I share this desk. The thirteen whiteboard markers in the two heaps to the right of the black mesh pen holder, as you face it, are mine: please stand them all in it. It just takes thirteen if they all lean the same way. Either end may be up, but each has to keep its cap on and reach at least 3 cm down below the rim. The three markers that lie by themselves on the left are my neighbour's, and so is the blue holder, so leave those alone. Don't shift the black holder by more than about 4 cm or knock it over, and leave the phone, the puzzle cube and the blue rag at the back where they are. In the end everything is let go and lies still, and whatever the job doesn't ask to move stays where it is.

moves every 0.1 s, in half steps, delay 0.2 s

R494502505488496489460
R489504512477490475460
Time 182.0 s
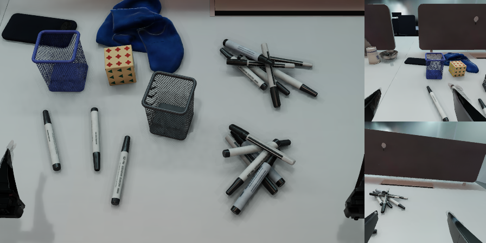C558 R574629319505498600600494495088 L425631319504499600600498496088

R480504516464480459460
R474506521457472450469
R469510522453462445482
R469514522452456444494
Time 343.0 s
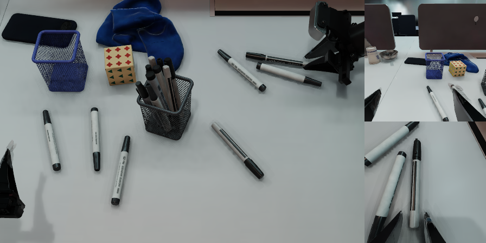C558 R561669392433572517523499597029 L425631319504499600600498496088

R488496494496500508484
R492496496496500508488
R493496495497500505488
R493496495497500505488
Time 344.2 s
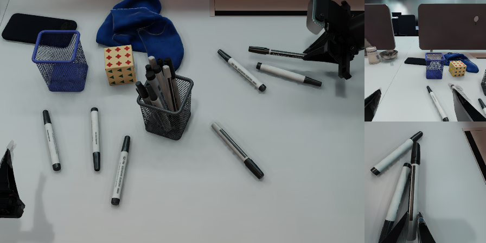C558 R559660390435574518519492598013 L425631319504499600600498496088

R434436440528450459490
R438440439530450458490
R439440441531448459490
R439444444531448459490
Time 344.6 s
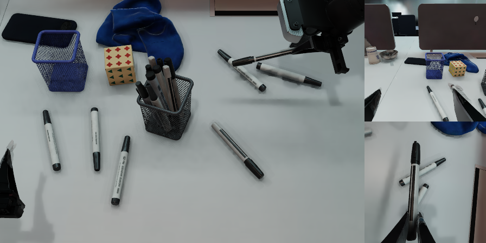C558 R547646380452586516483473595013 L425631319504499600600498496088

R439446444531448459490
R439448444531448459490
R439448444533450461490
R439450444534450459490
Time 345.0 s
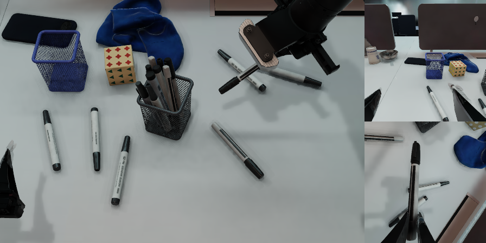C558 R535635369471594520444466576013 L425631319504499600600498496088

R437452445534450459490
R437452445534450459490
R437454445536452458490
R437454445536452458490
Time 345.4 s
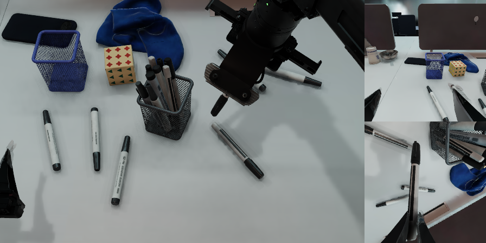C558 R522626357488593534415473545013 L425631319504499600600498496088

R439456447536454458490
R441458450534458459490
R454464460529468469490
R468472470522478477490
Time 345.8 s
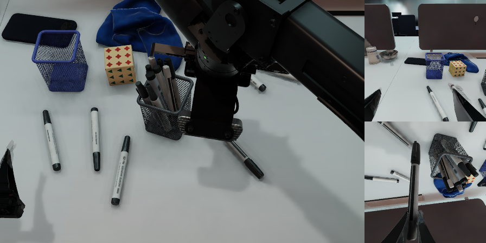C558 R509618345499585552401493510013 L425631319504499600600498496088

R486482486513488487490
R499492498506496495490
hold
hold
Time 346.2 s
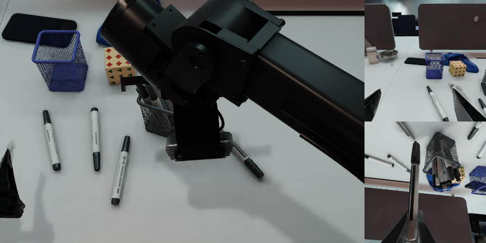C558 R503614340502578562400506496013 L425631319504499600600498496088

hold
hold
hold
hold
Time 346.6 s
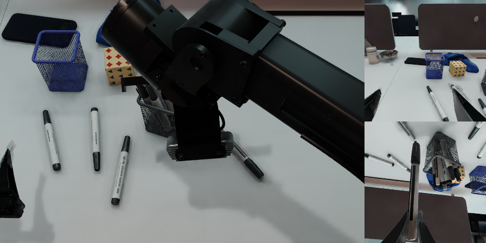C558 R503614340502578563400506496013 L425631319504499600600498496088

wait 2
R487502529
R473506555500502503490
R464514570
R465518567495498504490
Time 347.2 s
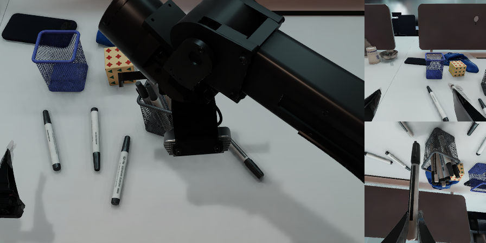C558 R502613343501577564400505496013 L425631319504499600600498496088

R470512555
R472510545498496504490
R476518537
R476524535
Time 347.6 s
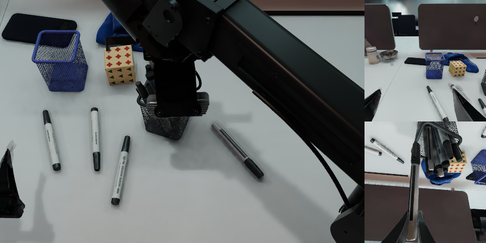C558 R496615357501577564400503498013 L425631319504499600600498496088

R485538520
R494552505492498496490
R496556501
R497554500
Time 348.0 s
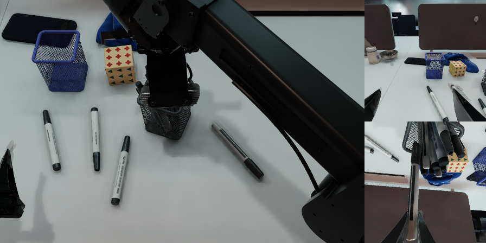C558 R494620362501577563400504497013 L425631319504499600600498496088

R498556501
R497550503
R497546503
R495546504
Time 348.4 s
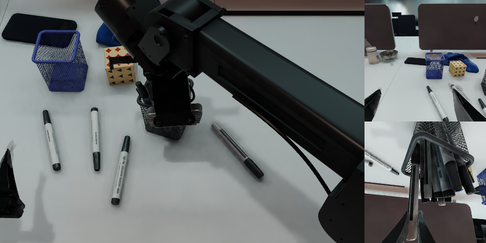C558 R495632362503579562400506497013 L425631319504499600600498496088

R494526502
R494506502
R496496501
R496496501
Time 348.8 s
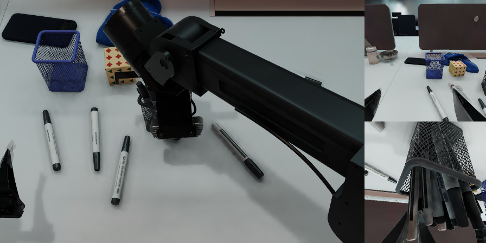C558 R495640362502579562400505497013 L425631319504499600600498496088

R496496501
R496496498
R497496500
R496496501
R494498499
R496498498
R496498498
R494498499
R494498499
R496498498
R496498498
R494498499
R494498499
R494498499
R494498499
R496498498
R496498498
R494498499
R494498499
R496498498
R496498498
R496498498500498503514
R496498498500498503509
R494498499498500501506
R496500498
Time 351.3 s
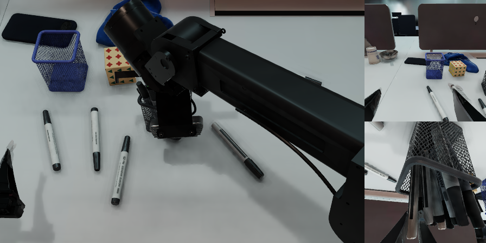C558 R495640362502578562400505497018 L425631319504499600600498496088

R496502498
R497508497
R498476494
R497446493
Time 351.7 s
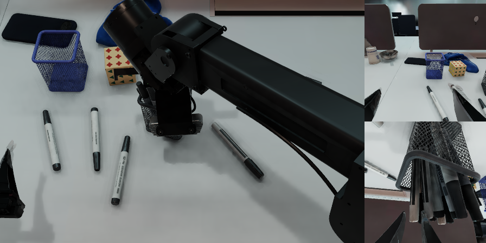C558 R495638362501578563400504497022 L425631319504499600600498496088

R510432474493506508500
R525442454487514513500
R552480468476528525508
R569504493470542540508
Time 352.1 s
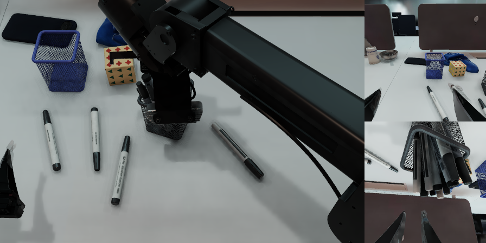C558 R496628361500578562400502499022 L425631319504499600600498496088

R580530513467550545505
R579536515467552545500
R570536513468552546500
R564534512468552546500
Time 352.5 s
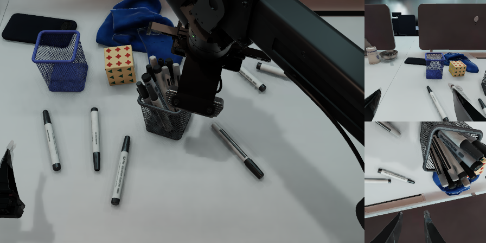C558 R510627361497587549405482527029 L425631319504499600600498496088

R565534514470552545500
R565536514470552545500
R564536515470554545500
R559536516471554547500
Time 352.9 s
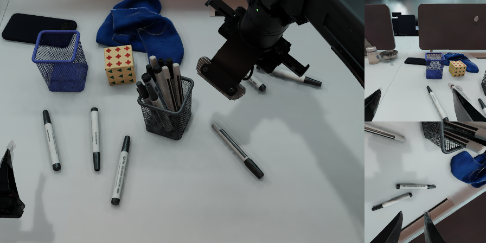C558 R525634366488593535428467561029 L425631319504499600600498496088

R558542517469554548500
R556546519469554548500
R556546519469554548500
R554544518469552548500
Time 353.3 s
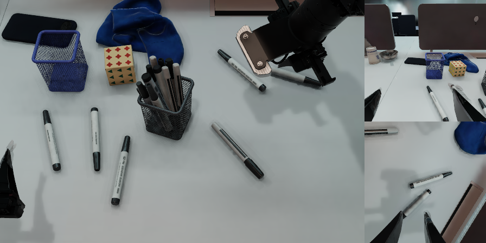C558 R540640370474593527464465586029 L425631319504499600600498496088

R554546518471552550500
R555546520471552550500
R552542520472550548500
R548538518472548548500
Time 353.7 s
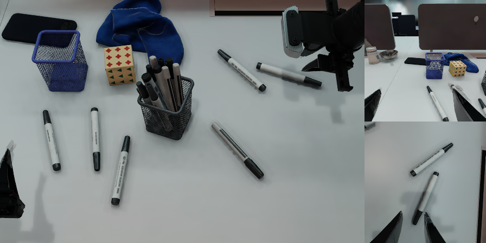C558 R554648374459588523505476597029 L425631319504499600600498496088

R534528514479538540500
R522520511482528532500
R504508505489514522500
R490502500494504515500
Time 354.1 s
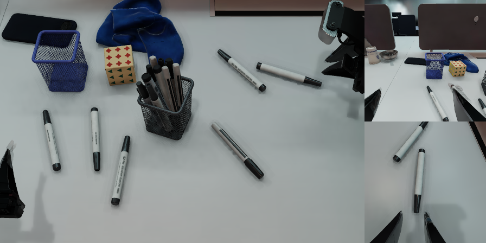C558 R566656378447581526536494593029 L425631319504499600600498496088

R487496500498502510500
R489498499498500510500
R489498499499500508500
R487498497499500508500
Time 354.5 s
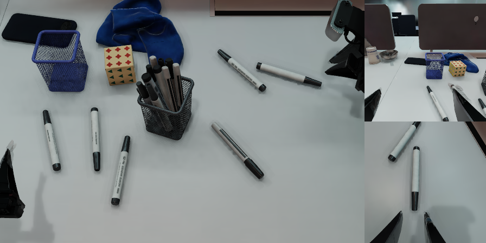C558 R568657378445579526540498591029 L425631319504499600600498496088

R487498497498500507500
R489496499496500508500
R489496499498500507500
R490498498498500507500
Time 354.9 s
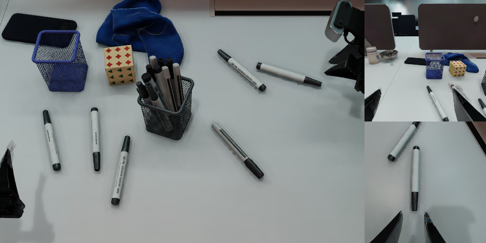C558 R568657379445579526541498591029 L425631319504499600600498496088

R489500496496500508500
R489500496496500508500
R489500496496500508500
R489500496496500508500
R489498496496500508500
R489498496496500508500
R490500498498500507500
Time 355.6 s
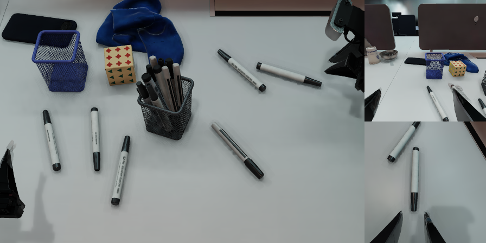C558 R567657379444579526541498591029 L425631319504499600600498496088

R492500499499500506500
R493500498
R493500498
R493498498
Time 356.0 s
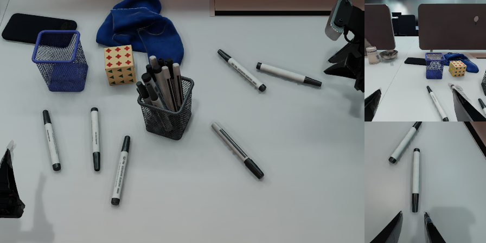C558 R567657378444578526541499591029 L425631319504499600600498496088

R493496501
R493496501
R492496499
R492496499
R486522501498498507500
R477548506498498507500
R472558507498498507500
R472550507498500507500
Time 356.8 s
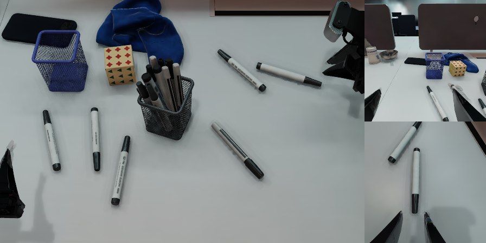C558 R566659379443578526540499592029 L425631319504499600600498496088

R476536509
R476534509
R484522505499500506471
R491508502498500504471
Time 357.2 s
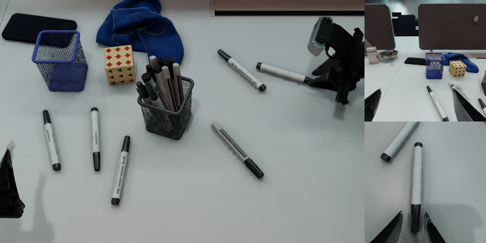C558 R562668380442578525539500592029 L425631319504499600600498496088

R494500499498500504484
R494500499498500504488
R494502499498500504488
R494502499498500504488
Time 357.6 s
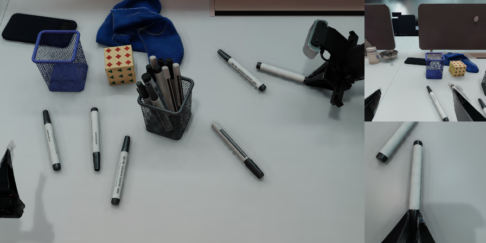C558 R561670380442577525539500592013 L425631319504499600600498496088

R496500498
R494500499
R499466496
R504434492500498503490
R485414479507484487490
R466406468514470473490
R446418456520456461490
R436432449522448457490
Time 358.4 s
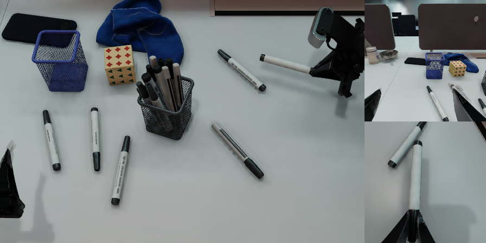C558 R561659379445580524535496594013 L425631319504499600600498496088

R437442451522446454490
R441446453523446453490
R442448454525446451490
R441448455526444453490
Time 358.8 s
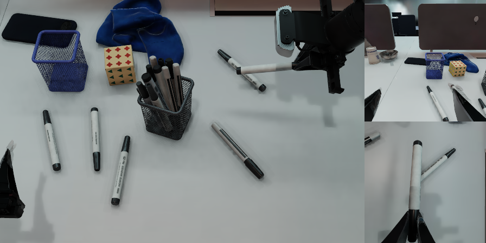C558 R547646371461590521499477597012 L425631319504499600600498496088

R441450455526444453490
R441450455526446453490
R439450457529446453490
R440452458531446452490
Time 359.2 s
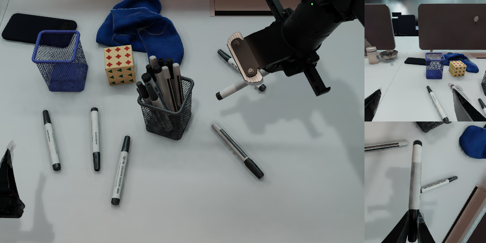C558 R534636362481595526456468584012 L425631319504499600600498496088

R440454458531446452490
R440456458529448450490
R439458457531450449490
R438456458534450449490
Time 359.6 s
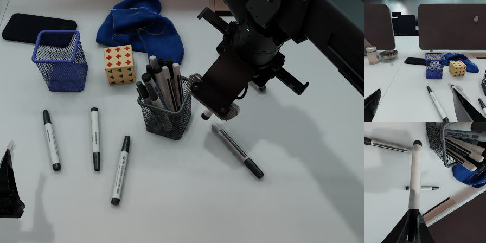C558 R520627353496591540421472555012 L425631319504499600600498496088

R440454461533452452490
R443454464533456452490
R456460474528466462490
R468472482523476468490
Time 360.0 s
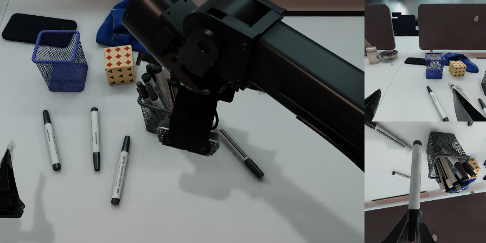C558 R506620343505581558402492520012 L425631319504499600600498496088

R486488496513488481490
R499494506508498491490
R502498506
R503498503
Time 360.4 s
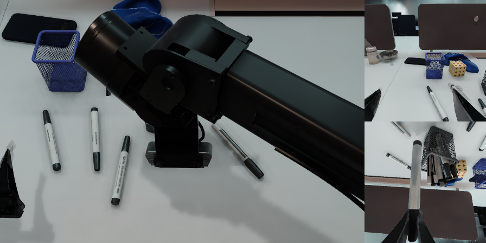C558 R499615339507573568400505505012 L425631319504499600600498496088

R503498503
R503498503
hold
R503500503
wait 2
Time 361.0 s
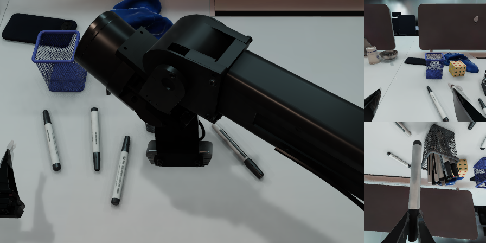C558 R500615340508572568400505506012 L425631319504499600600498496088

hold
R483506527500500497490
R468510552499500496490
R468512559
R476508553
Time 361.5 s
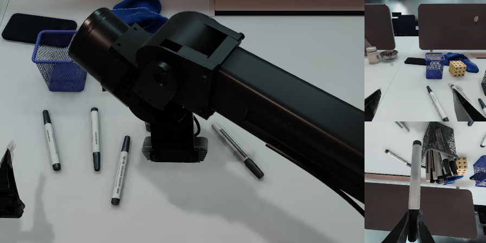C558 R497615343508572569400506506012 L425631319504499600600498496088

R479504548
R478508543
R487528526
R496542511
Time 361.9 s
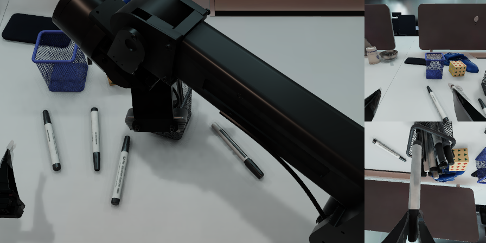C558 R492616354510571570400507507012 L425631319504499600600498496088

R495550504
R495544504
R495544504
R495548504
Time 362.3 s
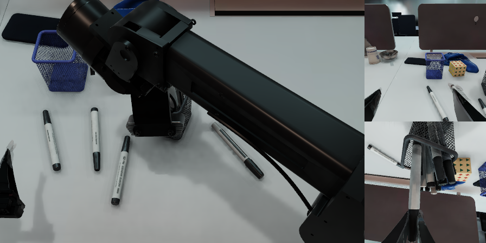C558 R491627356512573568401511506012 L425631319504499600600498496088

R497546505
R495540507
R494530502
R493526498494498502490
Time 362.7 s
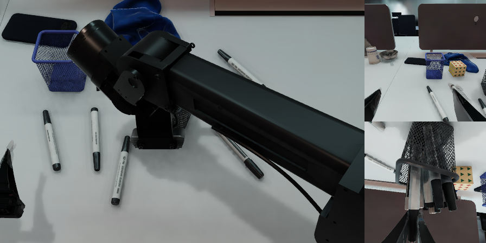C558 R491635357511571570401509506013 L425631319504499600600498496088

R495526494488496502490
R495526494488496502490
R494526492488496502490
R494526492490496503490
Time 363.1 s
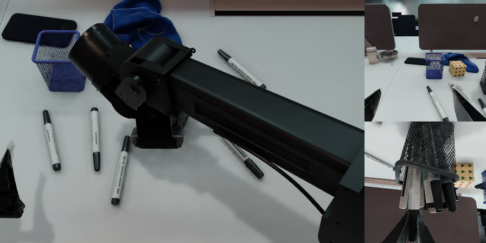C558 R491635357511569572401509507013 L425631319504499600600498496088

R494526492490496503490
R494526492490496503490
R494526492488496502514
R494526492488496502509
R497524493488496502506
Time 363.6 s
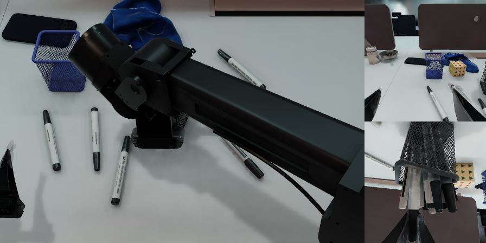C558 R491635357511569572401509507013 L425631319504499600600498496088

R500508497
hold
hold
R501470494
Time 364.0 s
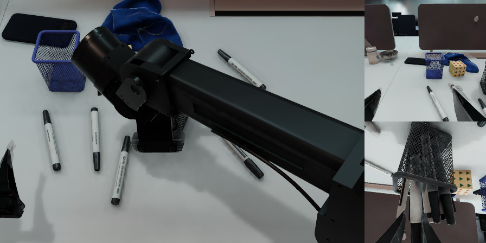C558 R491638357510572569401509505022 L425631319504499600600498496088

R500438490
R508430475497510513500
R516446459493520523500
R538480474490536542508
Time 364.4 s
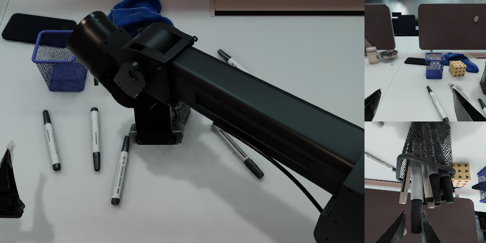C558 R491631356509572569400507506022 L425631319504499600600498496088

R553498498490550557508
R559518519489556563505
R557524526489558566500
R551524525489558566500
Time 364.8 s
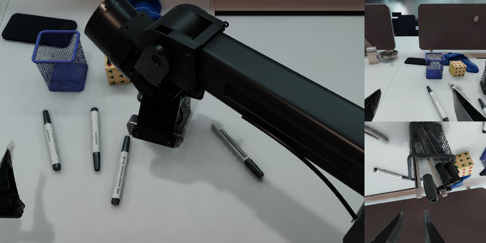C558 R499628353506578562406484529028 L425631319504499600600498496088

R546520525490556564500
R547522526489558563500
R548524528488558564500
R548524528488558564500
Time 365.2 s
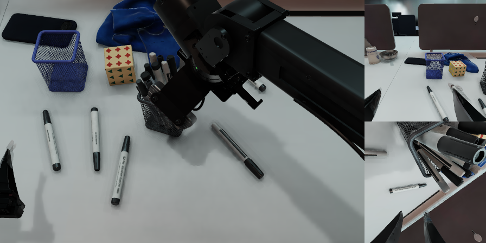C558 R511633359499583555435458563029 L425631319504499600600498496088

R545522528489558563500
R543522527489558563500
R541522528488558564500
R537524529486558565500
